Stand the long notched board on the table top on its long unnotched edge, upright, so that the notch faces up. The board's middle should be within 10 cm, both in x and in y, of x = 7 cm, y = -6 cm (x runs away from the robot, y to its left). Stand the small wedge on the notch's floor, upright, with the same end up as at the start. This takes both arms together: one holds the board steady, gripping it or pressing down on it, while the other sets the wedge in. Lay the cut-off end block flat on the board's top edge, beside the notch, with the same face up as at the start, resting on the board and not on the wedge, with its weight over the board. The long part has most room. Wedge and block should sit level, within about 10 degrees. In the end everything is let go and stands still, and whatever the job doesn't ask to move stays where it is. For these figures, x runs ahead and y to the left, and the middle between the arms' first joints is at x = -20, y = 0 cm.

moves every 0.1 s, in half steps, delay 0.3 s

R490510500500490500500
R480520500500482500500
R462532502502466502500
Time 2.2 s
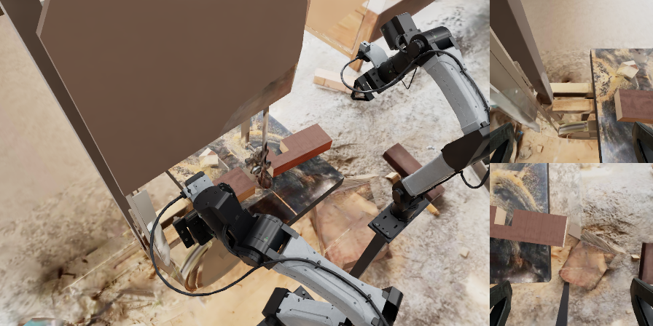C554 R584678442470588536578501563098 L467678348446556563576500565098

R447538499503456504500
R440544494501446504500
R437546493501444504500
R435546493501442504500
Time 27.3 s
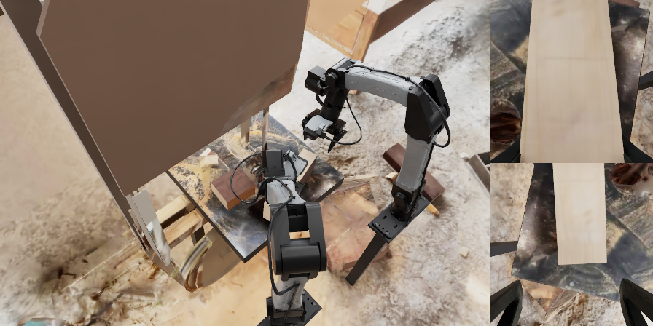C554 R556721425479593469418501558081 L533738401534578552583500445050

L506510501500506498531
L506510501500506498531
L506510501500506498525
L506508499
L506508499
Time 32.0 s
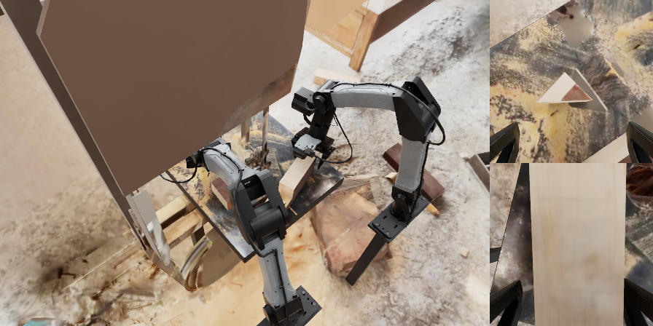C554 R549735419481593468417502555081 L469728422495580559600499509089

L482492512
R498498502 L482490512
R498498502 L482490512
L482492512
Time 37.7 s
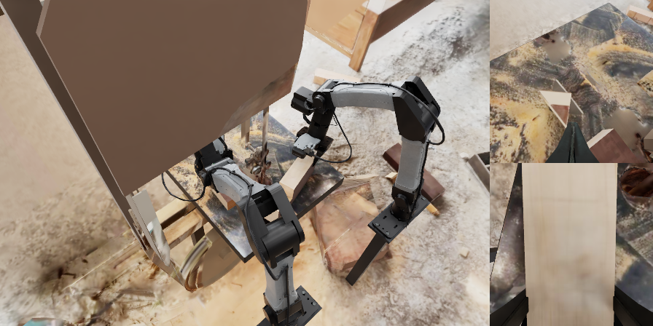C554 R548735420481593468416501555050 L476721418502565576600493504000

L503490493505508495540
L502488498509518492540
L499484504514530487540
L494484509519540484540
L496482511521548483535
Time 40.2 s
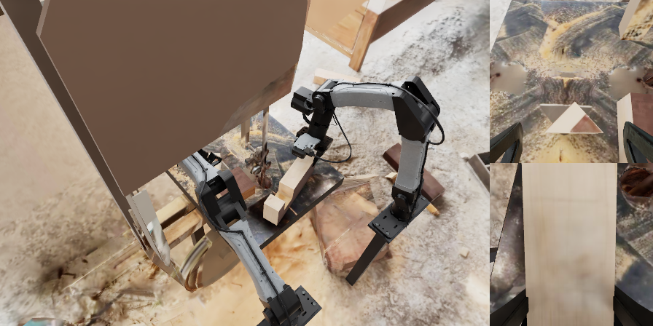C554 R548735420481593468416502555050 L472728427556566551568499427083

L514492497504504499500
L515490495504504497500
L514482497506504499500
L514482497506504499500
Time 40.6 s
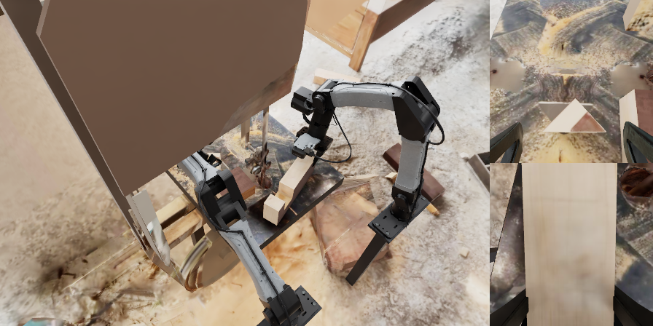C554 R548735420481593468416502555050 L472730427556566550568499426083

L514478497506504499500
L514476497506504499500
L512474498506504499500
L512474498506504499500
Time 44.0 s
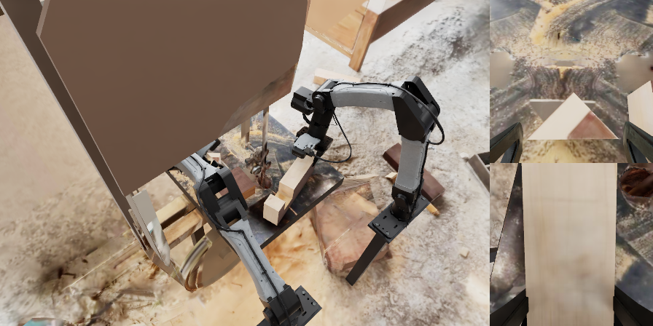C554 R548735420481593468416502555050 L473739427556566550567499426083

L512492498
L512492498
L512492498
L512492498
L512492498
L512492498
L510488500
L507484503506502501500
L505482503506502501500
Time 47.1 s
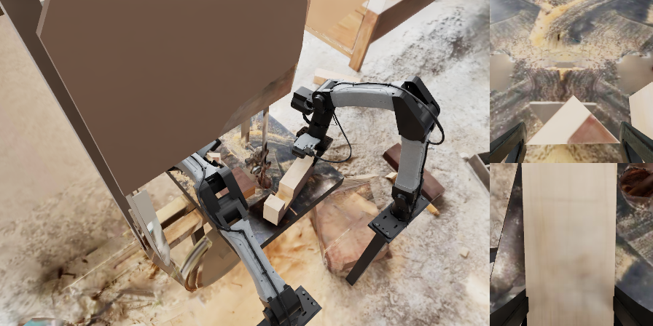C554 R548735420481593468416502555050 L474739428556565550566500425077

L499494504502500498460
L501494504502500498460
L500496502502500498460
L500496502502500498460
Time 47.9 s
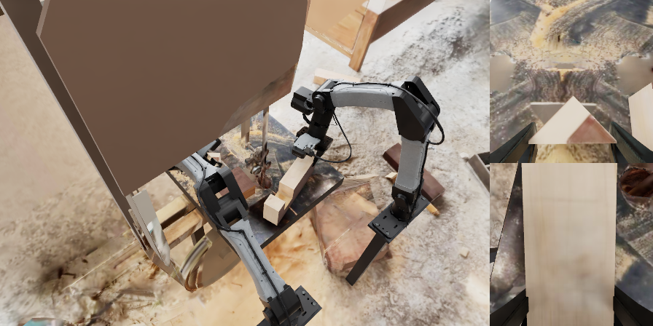C554 R548735420481593468416502555050 L474738428556565550566501425060

L500496502
L500496502
L500496502
L500496502
L500496502
L500496502
L500496502
L500496502
L500496502
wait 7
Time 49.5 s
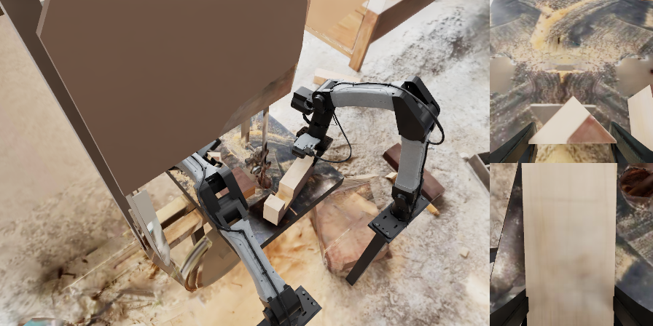C554 R548735420481593468416502555050 L474738428557565551566500425060

L498504500
L498504500
L500506500
L500510498
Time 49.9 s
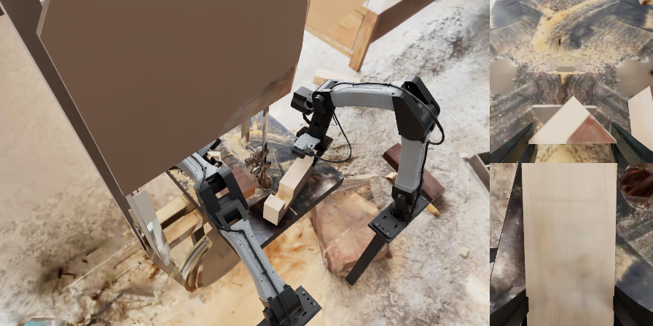C554 R548735420481593468416502555050 L474737428557564551566501425060

L500510498
L501486496
L502462491502500500490
L498438488515492495490
L494418483527484490490
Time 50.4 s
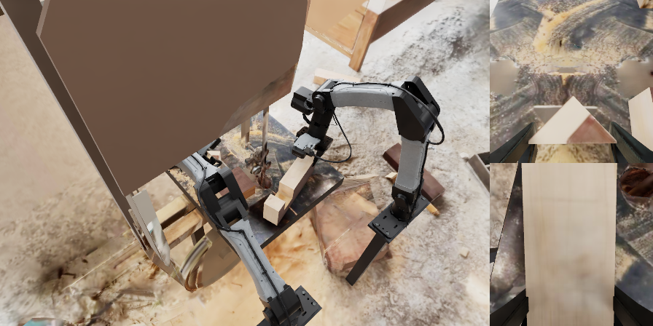C554 R548735420481593468416502555050 L474736428557564551566501425060

L500394469534476485490
L495380458534470478490
L504384434531468471490
L519396416525468464490
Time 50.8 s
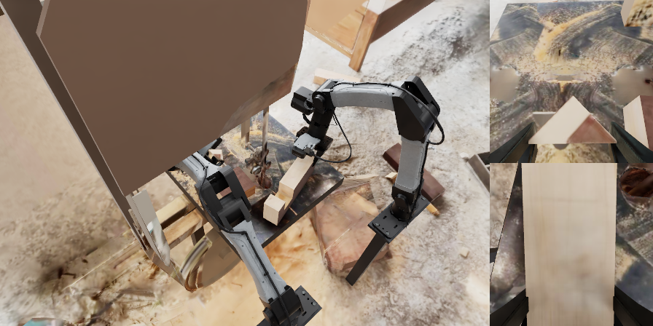C554 R548735420481593468416502555050 L475732428557559557568505427060

L536420411515472464490
L545436411508478468490
L548450416502480471490
L530468438500484480490
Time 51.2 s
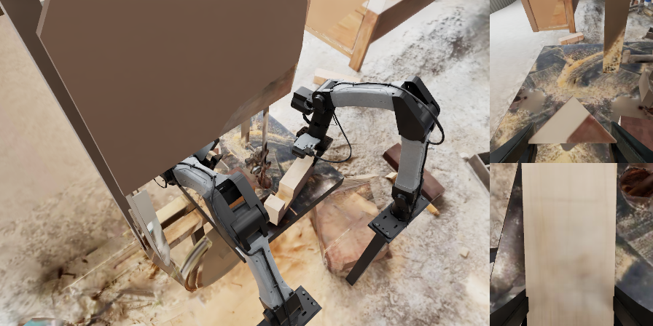C554 R548735420481593468416502555050 L475715420550540577578516440060

L533476442495486485490
L538482439494488489490
L548482429492488493490
L532482446496490499490
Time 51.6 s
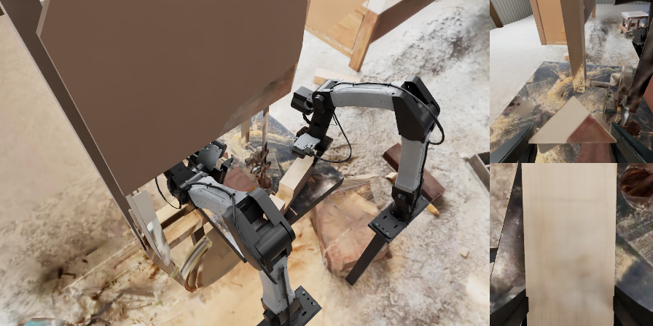C554 R548735420481593468416502555050 L483707409548531582584510447060

L537490451492490502490
L549504451486492501490
L564506444480492504490
L547502460487494507490
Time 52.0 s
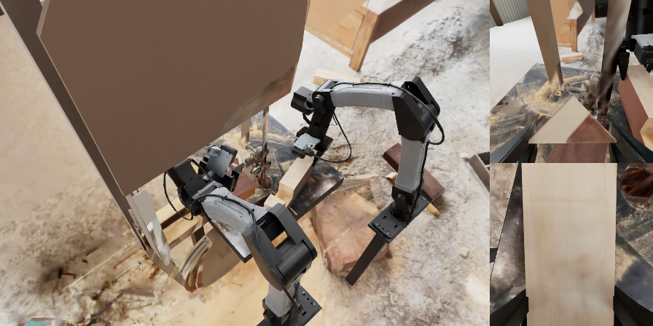C554 R548735420481593468416502555050 L490702400547530583585507448060

L551506469486496509490
L561518469478496511490
L577520465472498512490
L550514473480496512490
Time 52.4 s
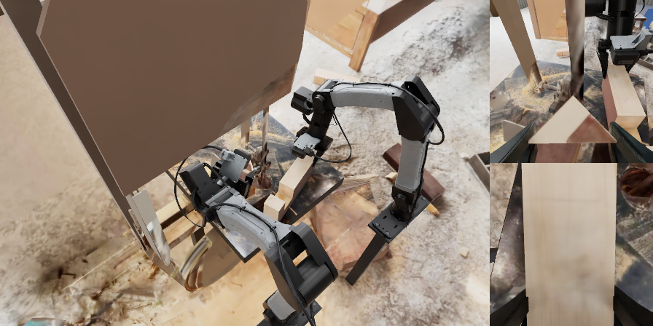C554 R548735420481593468416502555050 L499700393546536581586504449060

L547518482479496515490
L554524486473496516490
L561518487473498518490
L531506493483494518490
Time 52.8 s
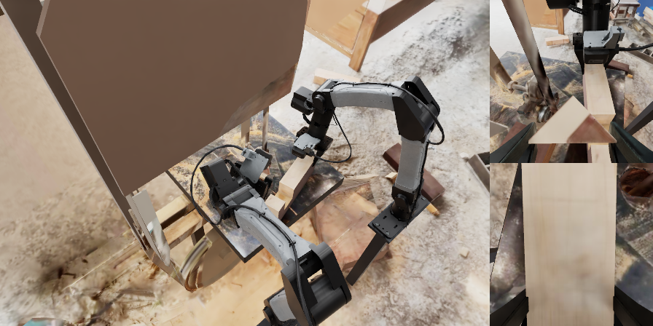C554 R548735420481593468416502555050 L511700389548545575584502445060

L516506501489492517490
L513512503491492514490
L516514501490494512490
L508512500492492512490
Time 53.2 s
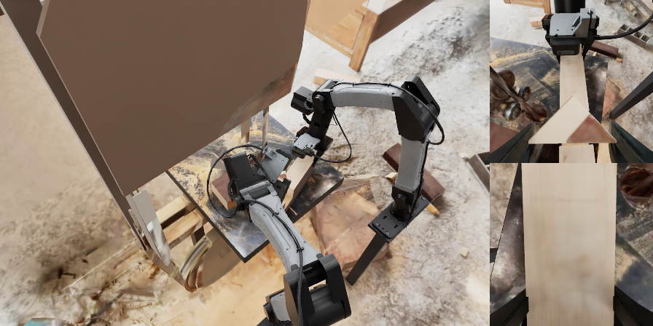C554 R548735420481593468416502555050 L522704387549557566581499442060

L498516498494492509490
L492518500497492507490
L491520498499492506490
L493526497499494504490
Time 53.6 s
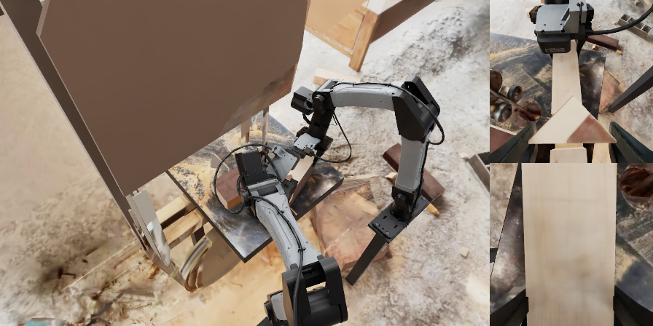C554 R548735420481593468416502555050 L526706388547562563581499441060

L494534493496494503490
L494536493496494503490
L494530493496494503490
L494524493495494503490
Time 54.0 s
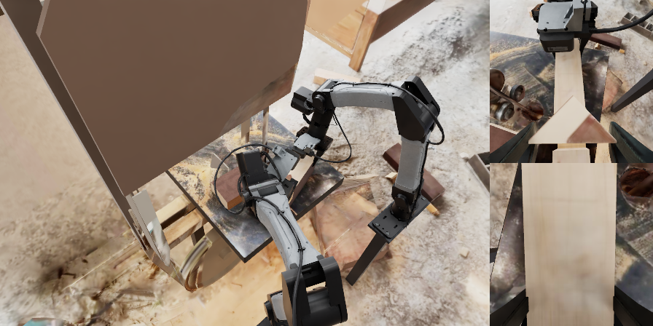C554 R548735420481593468416502555050 L526707388545563564581501442060

L495520495496494503490
L495518495496494503490
L495518495496496503490
L495520495496496503490
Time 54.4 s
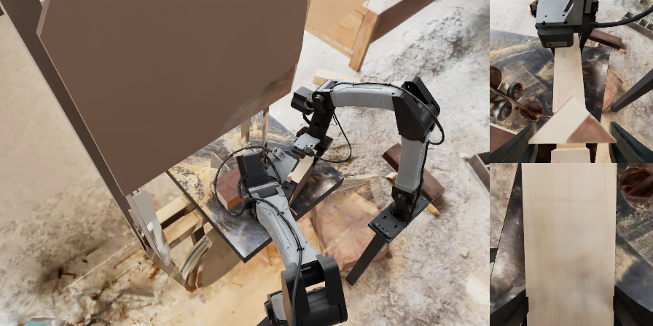C554 R548735420481593468416502555050 L526709388545563564581500442060

L495520495496496503490
L494518493496496503490
L495518495496496503490
L495518495496496503490
L495518495496496503490
L495518495496496503490
L495518495496496503490
L495518495496496503490
L495512497
L498504498
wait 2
L500510498
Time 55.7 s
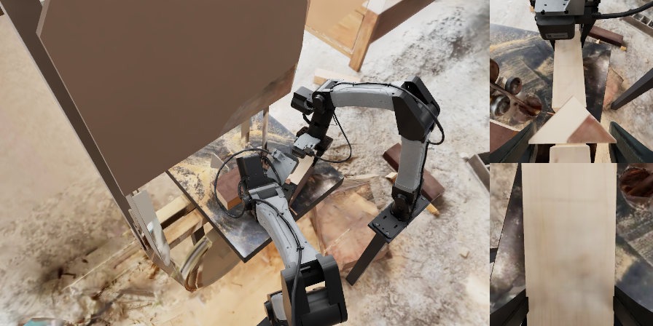C554 R548735420481593468416502555050 L525711387544564563582500443060

L502518498502498498490
L504526497
L504528497
L504528497
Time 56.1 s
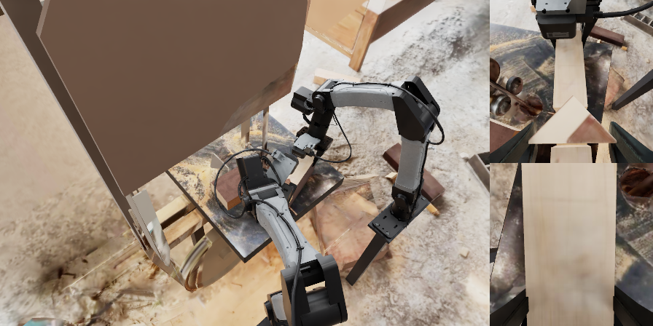C554 R548735420481593468417502555050 L525712388543564564582501443060

L504532497
L504540497
L504544497
L503538495
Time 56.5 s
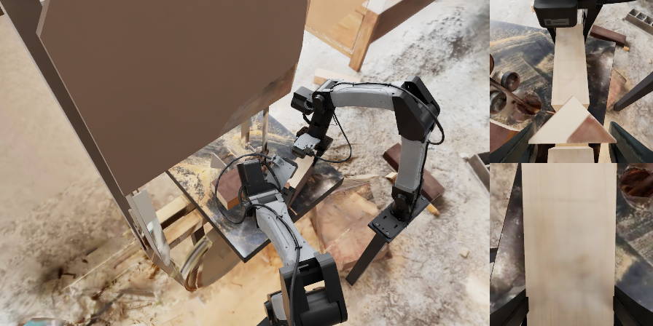C554 R548735420481593468417502555050 L525716388543563565583501444060

L504532497
L502528500
L504526497
L503524495
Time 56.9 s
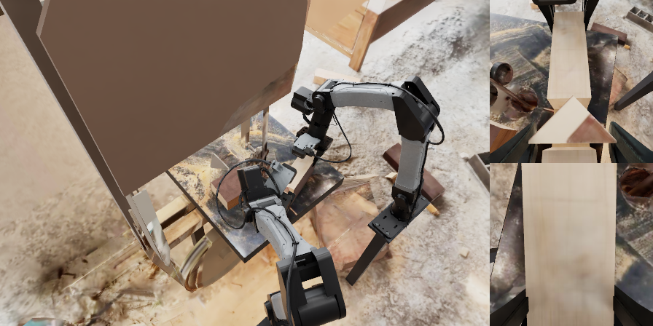C554 R548735420481593468417502555050 L525721387543563565583501444060

L504520497
L502520500
L502522498
L504520497
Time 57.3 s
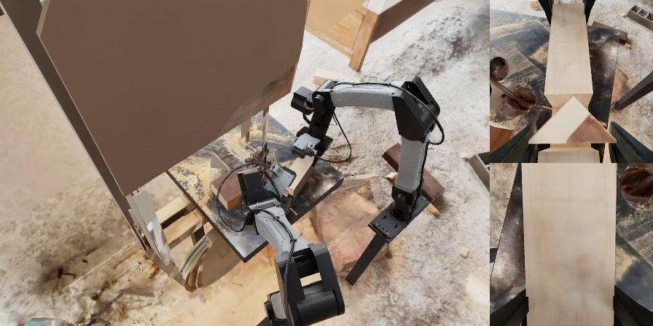C554 R548735420481593468417502555050 L525725387543563565583501444060

L504514497
L502508498
L502506500
L502506500
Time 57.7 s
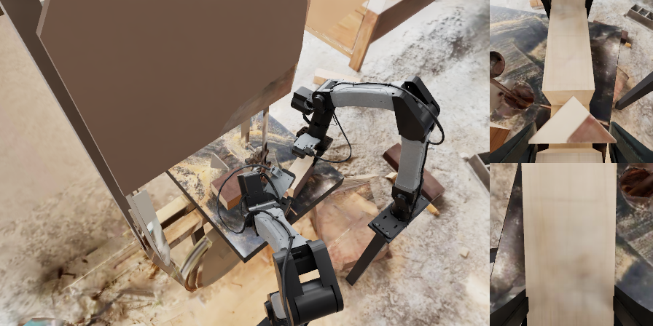C554 R548735420481593468417502555050 L525728387543563564583501444060

L502504500
L502504498
L502504500
L502504500
L502504498
L502504500
L502504500
L502504500
L502504498
L504504497
L502504500
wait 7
L502500498500500500533
L502500498500500500533
L502500498500500500526
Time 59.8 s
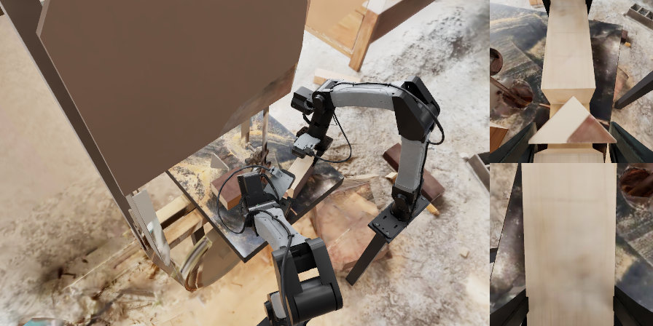C554 R548735420481593468417502555050 L525728387543563564583500444060

hold
hold
hold
L501482504
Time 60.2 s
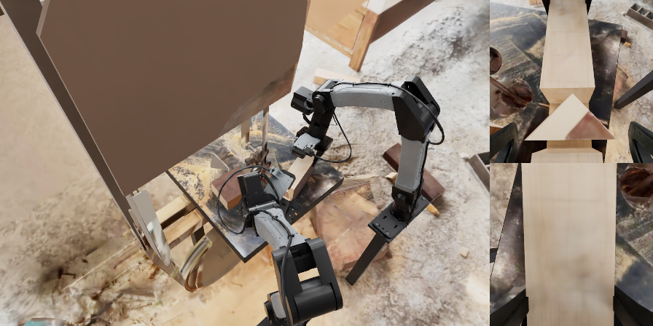C554 R548735420481593468417502555050 L525729387544564564583500444092

L502464508
L500436508
L495402517509500502500
R500500500502500500531 L469396527517504505506
R500500500502500500531 L445408530522508506506
R500500502502500500518 L436428526520512506500
L427458530516516509500
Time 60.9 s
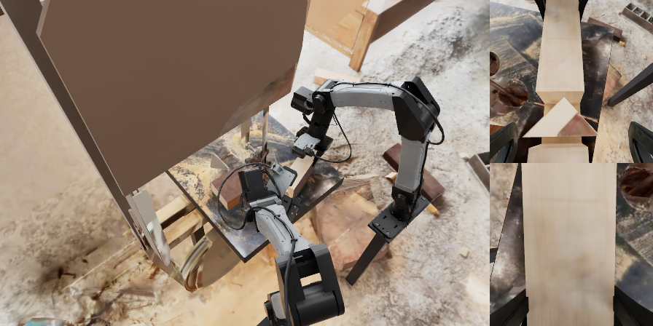C554 R548735420481593468417502555050 L526725386545566561583496444092

L423478533517522511500
L414490537515524513500
L438488527515520513500
R497490507 L441494531513522516500
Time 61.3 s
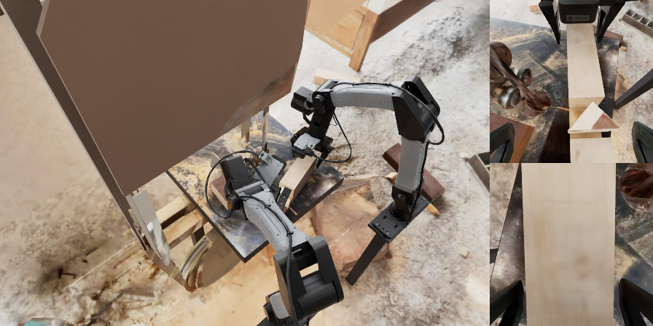C554 R548735420480592467417502555079 L518715389546563563581498442097

R494480509 L438504534507522515500
R488472513 L419520542504522518500
R481472518505500505500 L437514530505518515500
R488458529505500505500 L439518529500522518500
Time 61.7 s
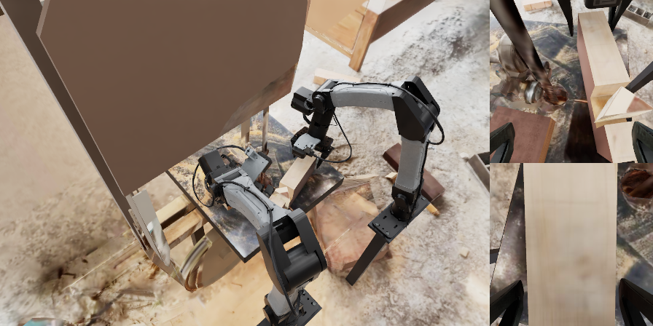C554 R549734419481592467417503555079 L508717394550564558575501434097

R499442535 L434524534490524522500
R496444538505500505500 L434528534492520522500
R511452553506512509500 L442538525490518522500
R529458561504522507500 L451536519488518521500
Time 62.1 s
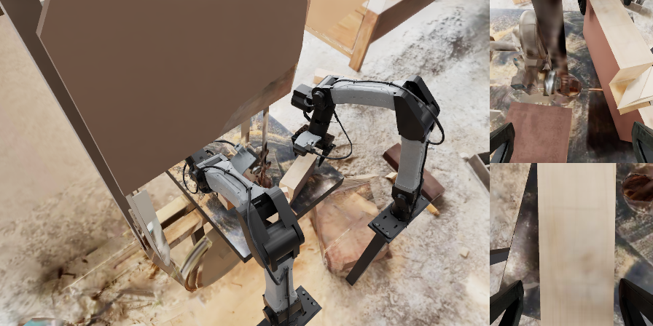C554 R549730419483592465416505555079 L500721399554569549568500427097

R528460555504522507500 L457528517492514518500
R531464559506526511500 L468538511497510515500
R539470559507532513500 L478544503500506510500
R535472552509528512500 L484538501499504506500
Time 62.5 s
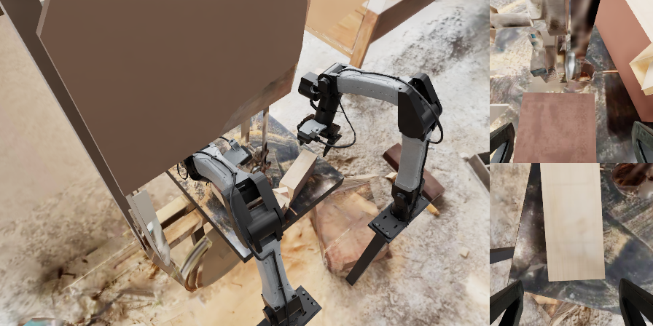C554 R553725424481592465420506559079 L495726403553575540562498421097

R538482543508526511500 L491532494
R536490537506524509500 L492524491
R538494535504524507500 L491518494
R533492532506522507500 L493516495
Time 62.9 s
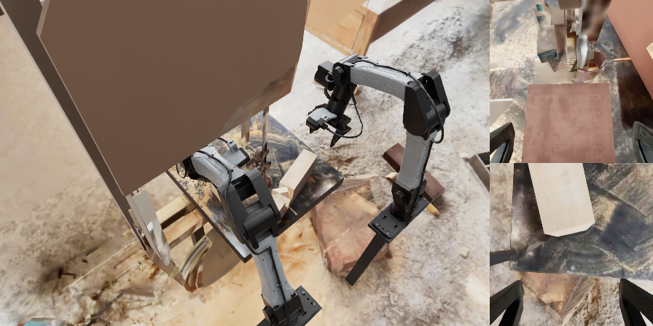C554 R561723434473591469431504572079 L492732404550578537559500419097

R519490523506516507500 L493516495
R514488519506512507500 L492516493
R514488518505512505500 L492516493
R514488519505512505500 L492516493
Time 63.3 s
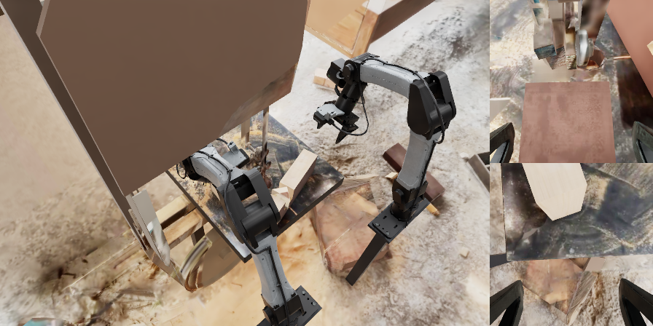C554 R567724439468591473439502579079 L492732404550578537559500419097

R514488518507512505500 L491514496
R512488518507510505500 L491514496
R514488518507510505500 L493512497
R512488518507510505500 L495510497
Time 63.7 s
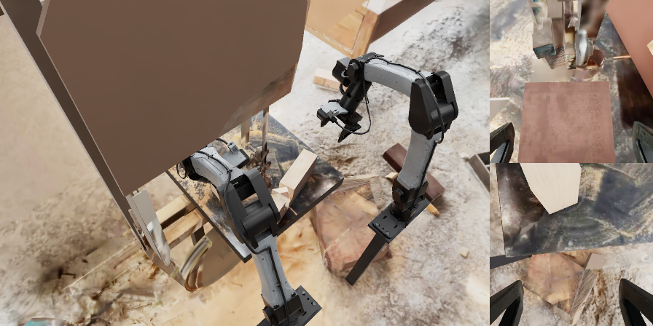C554 R569725441466590474443502582079 L492733404550579537559500419097

R507488513507508505500 L495508497
R502486510507506505500 L495508497
R502484508507504505500 L495508497
R502484508507504503500 L495508497
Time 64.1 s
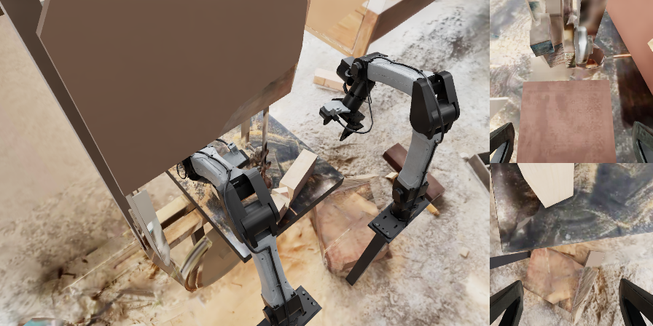C554 R572725442464590476446501584079 L492733404550579536559500419097

R502486508507504503500 L495508497
R500486508507504503500 L495506497
R502486508507504503500 L496504499
R502486508507504503500 L496502499
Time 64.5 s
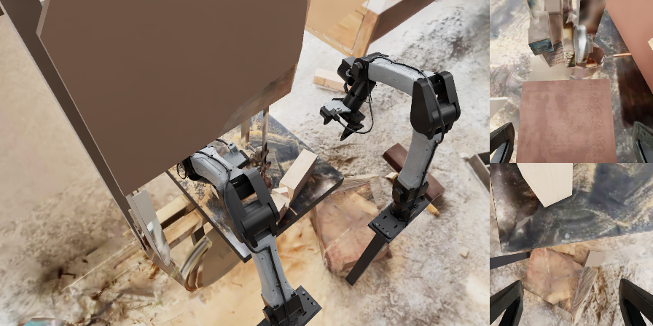C554 R572725443464590476447501585079 L492734404550579536558500419097

R502486508507504503500 L496502499
R500486508507504503500 L496500499
R501486506507504503500 L496500499
R501488506505504503500 L496500499
R501490506 L496500499
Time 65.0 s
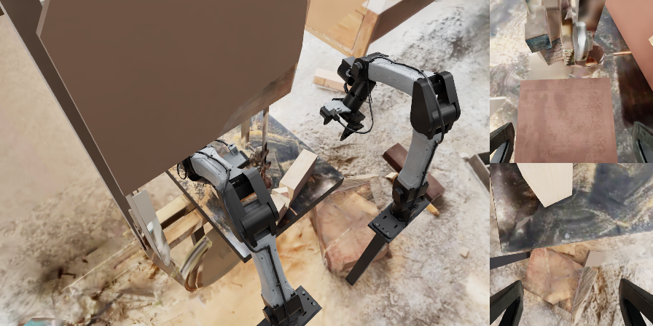C554 R572725443464590476447501585079 L492734404550579535558500418097

R501492506 L496500499
R499492504
R499492504
R499492504 L496500499
R499492504
R499492504
R501494504
R501494504
